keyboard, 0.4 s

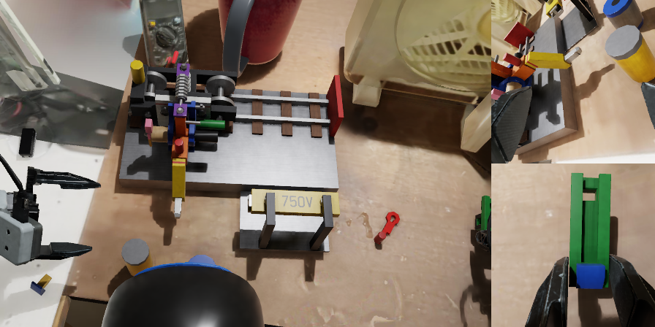R 438 674 244, -1 81 59, 98 13 -16, 28. L -154 612 234, 91 38 15, -15 66 -74, 81. Camera 716, 8 88 47, 100 -9 0

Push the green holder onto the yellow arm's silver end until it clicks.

R> a70 r13 w42 i9 q16 j13 x28
